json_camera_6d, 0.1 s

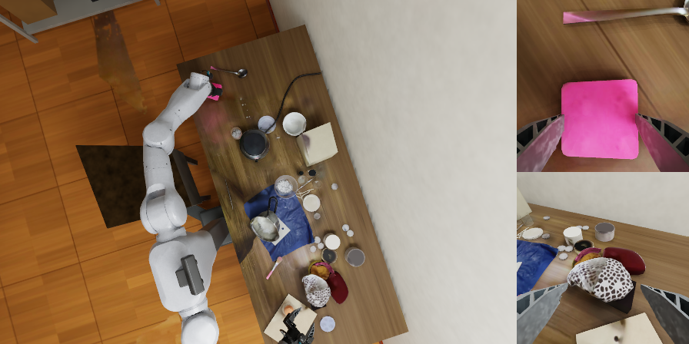R 207 623 1227, 62 -47 63, 63 78 -4, 82. L -236 -410 1458, 7 -20 98, 97 25 -1, 71. Camera 1450, 0 -5 -100
{"right": {"position": [0.207, 0.623, 1.227], "rotation": [0.471, -0.421, -0.775, 0.626, 0.778, -0.042], "gripper": 0.082}, "left": {"position": [-0.236, -0.410, 1.458], "rotation": [0.247, -0.947, -0.206, 0.967, 0.255, -0.015], "gripper": 0.071}}

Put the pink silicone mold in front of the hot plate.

{"right": {"position": [0.207, 0.623, 1.227], "rotation": [0.471, -0.421, -0.775, 0.626, 0.778, -0.042], "gripper": 0.082}, "left": {"position": [-0.237, -0.411, 1.456], "rotation": [0.249, -0.946, -0.208, 0.967, 0.256, -0.010], "gripper": 0.064}}
